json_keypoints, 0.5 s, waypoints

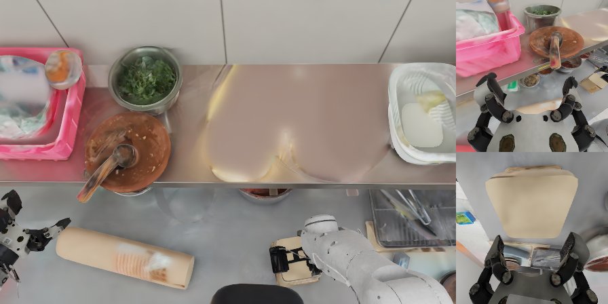R 318 -178 125, 0 0 -100, 99 17 0, 118. L 357 440 496, 89 -38 -25, -40 -92 0, 120. Camera 144 0 1324, 38 5 -92, 3 -100 -5
{"right": {"points": [318.0, -178.3, 244.9, 249.7, -189.5, 125.1, 385.8, -166.6, 124.8]}, "left": {"points": [250.1, 486.2, 526.2, 329.1, 376.0, 495.8, 384.5, 504.8, 496.2]}}

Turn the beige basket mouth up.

{"right": {"points": [316.6, -177.7, 233.4, 247.5, -189.1, 113.8, 384.3, -166.0, 113.1]}}
